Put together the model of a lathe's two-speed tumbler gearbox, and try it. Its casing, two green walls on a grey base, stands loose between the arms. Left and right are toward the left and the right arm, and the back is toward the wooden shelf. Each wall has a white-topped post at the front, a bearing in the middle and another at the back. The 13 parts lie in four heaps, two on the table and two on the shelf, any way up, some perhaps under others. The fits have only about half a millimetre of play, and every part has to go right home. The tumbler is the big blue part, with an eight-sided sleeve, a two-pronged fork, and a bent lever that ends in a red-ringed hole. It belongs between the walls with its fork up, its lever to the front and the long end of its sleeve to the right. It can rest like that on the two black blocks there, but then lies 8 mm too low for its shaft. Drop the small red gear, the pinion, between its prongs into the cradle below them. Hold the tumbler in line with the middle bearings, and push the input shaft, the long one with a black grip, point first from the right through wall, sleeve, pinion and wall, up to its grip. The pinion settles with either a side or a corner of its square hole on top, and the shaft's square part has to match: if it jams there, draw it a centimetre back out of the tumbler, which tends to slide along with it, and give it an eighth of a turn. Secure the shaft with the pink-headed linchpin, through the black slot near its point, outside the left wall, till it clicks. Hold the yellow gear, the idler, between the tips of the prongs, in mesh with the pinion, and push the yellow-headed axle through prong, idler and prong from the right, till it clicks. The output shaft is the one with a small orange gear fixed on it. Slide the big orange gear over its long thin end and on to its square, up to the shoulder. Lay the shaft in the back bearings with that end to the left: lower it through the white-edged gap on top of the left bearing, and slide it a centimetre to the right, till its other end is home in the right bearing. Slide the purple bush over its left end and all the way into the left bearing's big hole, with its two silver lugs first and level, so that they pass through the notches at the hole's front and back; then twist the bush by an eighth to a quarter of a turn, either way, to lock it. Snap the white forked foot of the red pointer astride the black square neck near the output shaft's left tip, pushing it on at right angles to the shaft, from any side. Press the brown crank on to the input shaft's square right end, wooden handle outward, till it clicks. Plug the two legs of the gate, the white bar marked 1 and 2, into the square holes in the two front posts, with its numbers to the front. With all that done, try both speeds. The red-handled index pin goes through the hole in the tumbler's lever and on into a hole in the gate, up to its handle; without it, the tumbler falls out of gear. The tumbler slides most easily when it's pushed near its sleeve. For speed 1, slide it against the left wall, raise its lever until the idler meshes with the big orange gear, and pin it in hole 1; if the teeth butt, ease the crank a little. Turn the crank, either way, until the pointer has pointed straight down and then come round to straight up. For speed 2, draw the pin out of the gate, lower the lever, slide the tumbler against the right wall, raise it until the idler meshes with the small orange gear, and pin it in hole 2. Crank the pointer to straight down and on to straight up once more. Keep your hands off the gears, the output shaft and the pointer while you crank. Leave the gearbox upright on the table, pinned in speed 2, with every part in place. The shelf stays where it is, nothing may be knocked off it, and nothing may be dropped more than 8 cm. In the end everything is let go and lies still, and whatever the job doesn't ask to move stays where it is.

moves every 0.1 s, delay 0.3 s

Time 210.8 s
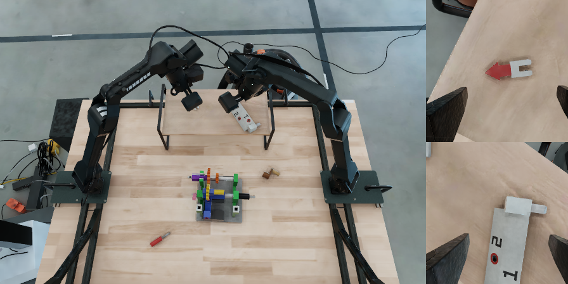C564 R521709391476595522581507558068 L475713396517598511549501413077

R501501506
R501501505500502500500
R500500505500503500500
R501500506
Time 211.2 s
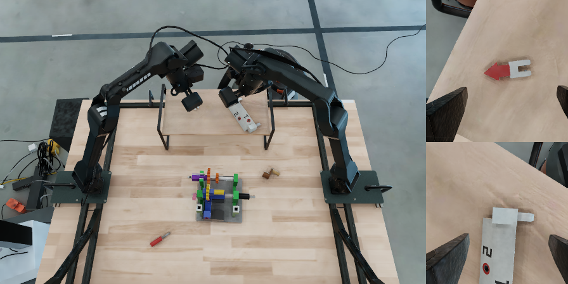C564 R522710395477595523585508553068 L475713396517598511549501413077

R501500506500503500500
R501500504
hold
hold
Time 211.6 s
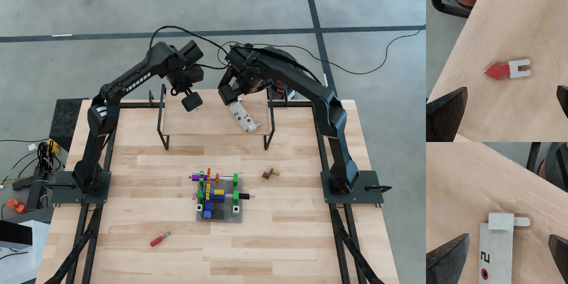C564 R522710397478595523586508550068 L475713396517598511549501413077

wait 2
R496514503499500499500 L503515503500501500500
R493527506497500498500 L506528506
R495522504 L505523504
R497515503 L503515502
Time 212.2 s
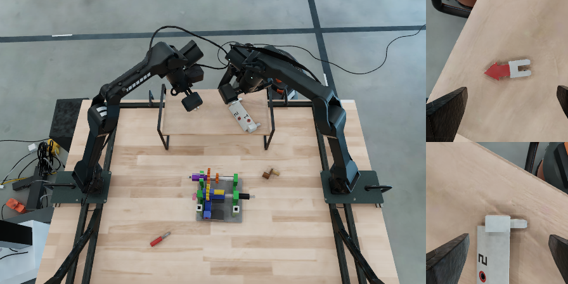C564 R522710397478595523587508549068 L475714396517598511549501413077

R496513503 L503513502
R497512503 L502513501
R498508502 L502508500
R499503501500500500468 L502504500500501500468
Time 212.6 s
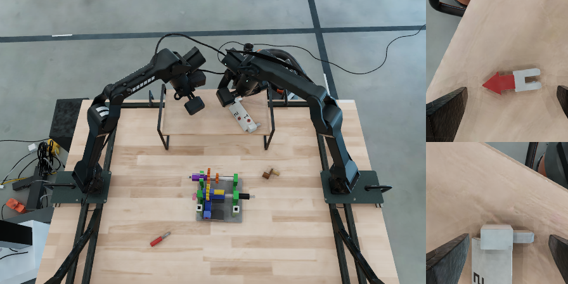C564 R520718399480596521587507548068 L477722397517598511549501413077

R500502500500500500468 L501503500500501500468
R500501500500500500479 L500501500500500500479
R500501499500500500489 L500501500500500500489
R500501499500500500489 L500501500500500500489
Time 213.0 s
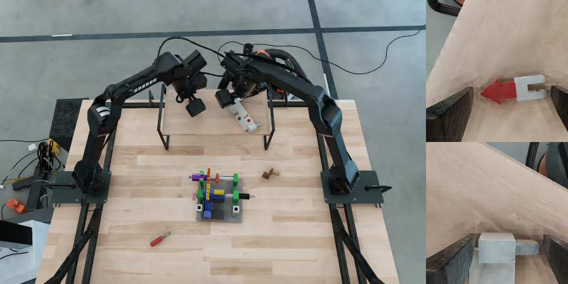C564 R519721400480596521587507548048 L478725398518598511549501413057

R500501500500500500489 L500501500500500501489
R500492500 L499493500
R500484499 L499484500
R501478500501500502490 L500478500
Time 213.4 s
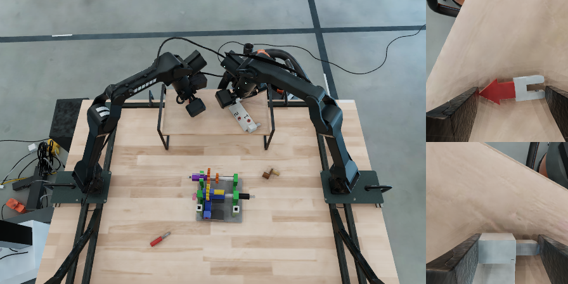C564 R519721400480596521587508548048 L478725398518598511548501413057

R500476500503500504490 L500476499
R500485500502500503490 L500485500
R500493500 L500495500
hold
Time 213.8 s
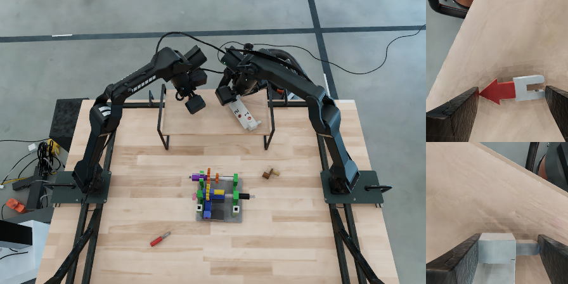C564 R519715400478595523587508548048 L477718397517598510548501413057

hold
hold
hold
R499491499506498505490
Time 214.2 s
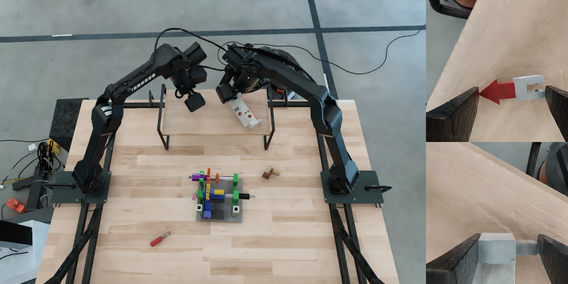C564 R519713400477595523587509548048 L477717397517598510548501413057

R499483498512497510490
R498479497515496513490
R499479498515496513490
R499479497515495513490
R499479497515495513490
R499479497515496513490
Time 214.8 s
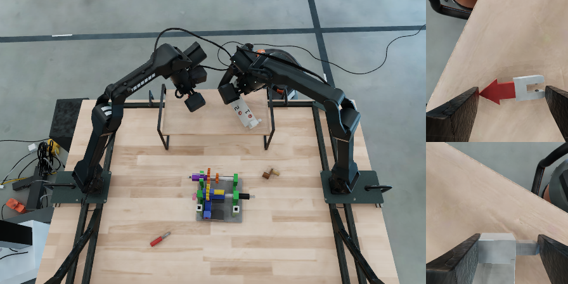C564 R519707399464586536583513554048 L478716397517598511548501413057

R500480497515496513490
R499480496515496513490
R499481496515496513490
R499481496515496513490
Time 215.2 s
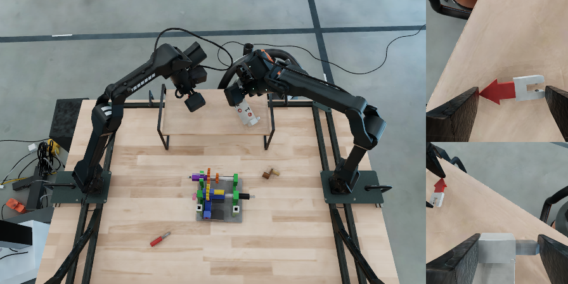C564 R518699398447569549577515562048 L478716397517598511548501413057

R500482496515496513490
R500483496515495513490
R499484495515495513490
R499485495515496513490
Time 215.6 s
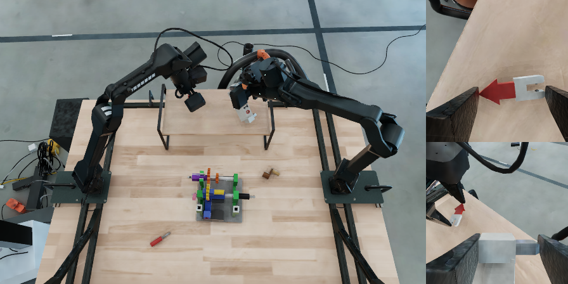C564 R518691396432544558570514570048 L478716398517598511548501413057

R500486496515496513490
R500487496515496513490
R500488495515495513490
R500491496515496513490
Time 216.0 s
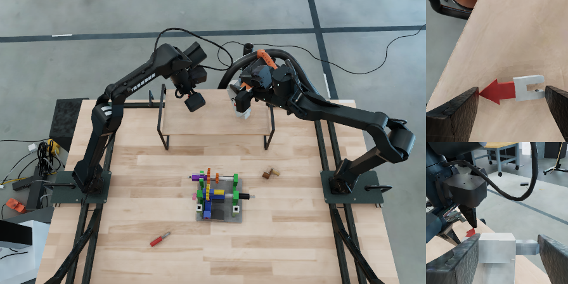C564 R517685395422518560562511577048 L478716398517598511548501413057

R500492496515496513490
R500497496515496512490 L502500493500492500490
R500500495515495512490 L504499486499484500490
R500513497510497508490 L506499481499480500490
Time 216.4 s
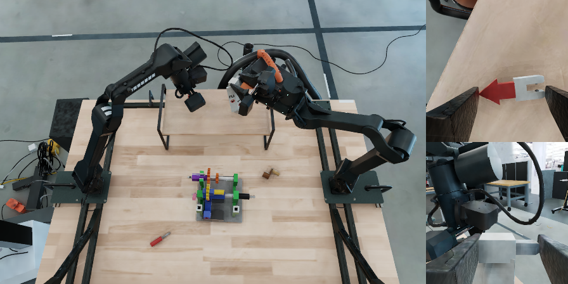C564 R516681394418495557556505582048 L478716398517598511548501413057

R500524499504499504490 L506498481499479500490
R500524500 L506501482500479500490
R500516500 L506503482500480500490
R500507500 L504510489499488500490
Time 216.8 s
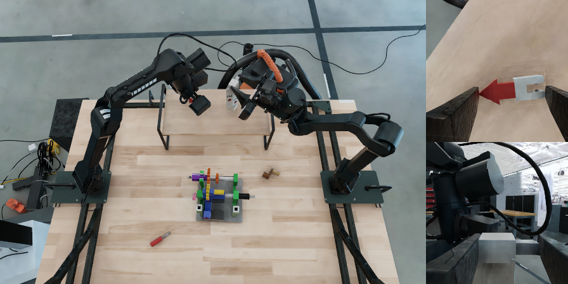C564 R516683392417475550552499586048 L479716392514598514565501424057

R500503500 L501513496499496500490
L500514500
L501511499
L500508500501499500490
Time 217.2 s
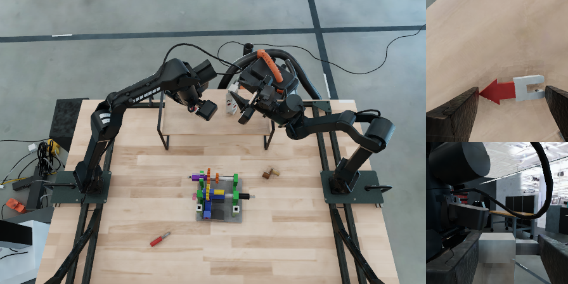C564 R516689392417474550552499586048 L481719386510598516580502440057

L500505500
L500504500
L500504500
L499506500
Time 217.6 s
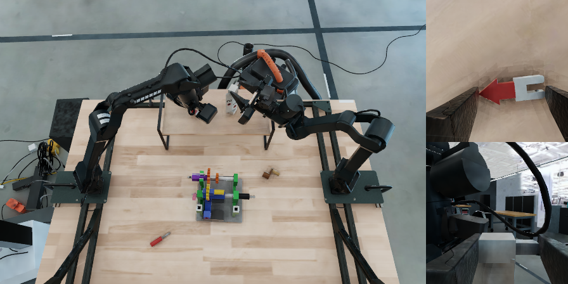C564 R516689392417473550552499586048 L481722386510598517581502441057

L500505500
L500505500
L500504500
L499502500
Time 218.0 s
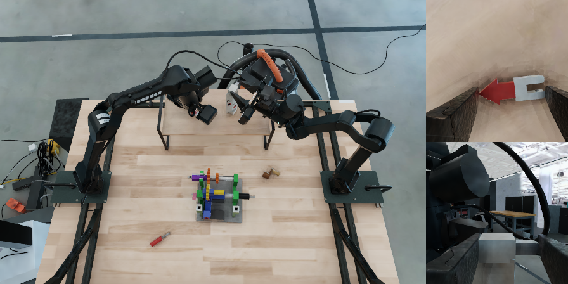C564 R516689392417473550552499586048 L481724386510598517581502441057

hold
hold
hold
hold
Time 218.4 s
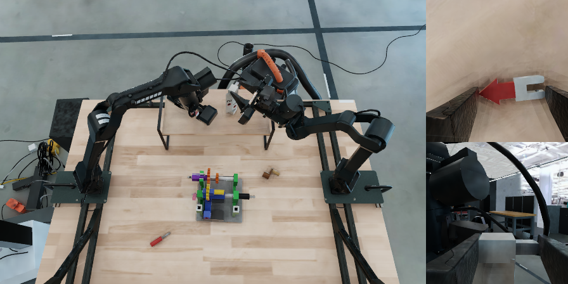C564 R516689392417473550552499586048 L481725386510598517581502441057

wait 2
R500500500500500500514 L501501500499500500514
R500500500500500500514 L501501500499500500514
R500500501500500500512 L500500500500500500511
R500497500
R510500494 L498489498
R519505489 L497477496
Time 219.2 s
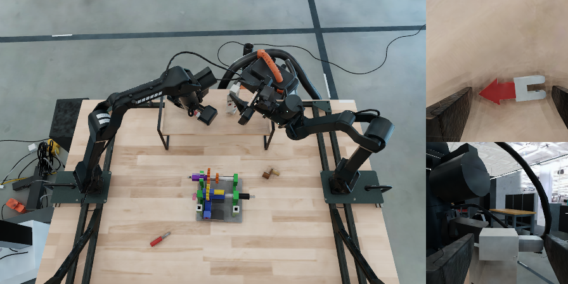C564 R516690392417475550552499586060 L481725386510598517581502441069

R516508489495504496500 L497479497497494497500
R509508491491508492500 L499486498494487495500
R502507493489511490500 L500494501492483495500
R499508495488511489500 L500497500492483495500
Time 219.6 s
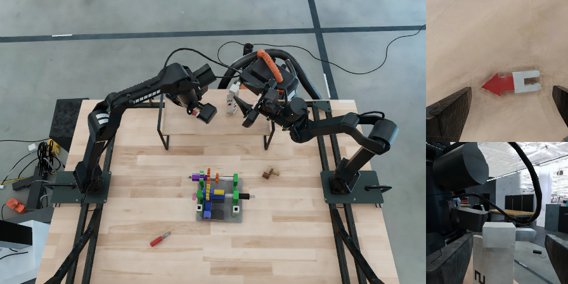C564 R521690389418475551553499585061 L480719385510598517581502442070

R497506495488511489500 L500498501492482495500
R497507495488511489500 L500499501492482496500
R497507495488511490500 L500498502492482496500
R497508495488511489500 L500498501491483496500
